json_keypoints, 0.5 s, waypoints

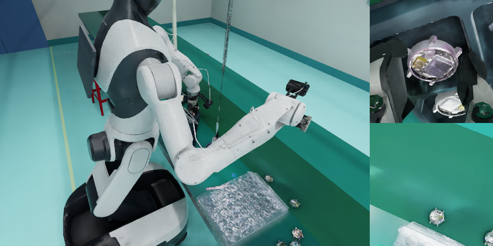R 453 -440 361, 73 32 -60, 40 -92 0, 120. L 368 170 24, 0 0 -100, -82 -57 0, 34. Camera -228 -853 886, 36 69 -62, 88 -47 0
{"right": {"points": [364.8, -477.8, 432.7, 425.0, -375.5, 360.4, 480.8, -504.1, 360.9]}, "left": {"points": [368.5, 170.5, 143.9, 345.9, 155.2, 24.0, 390.2, 185.7, 23.9]}}

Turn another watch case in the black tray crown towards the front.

{"left": {"points": [370.6, 170.9, 156.9, 345.7, 173.3, 36.8, 395.6, 167.4, 36.9]}}
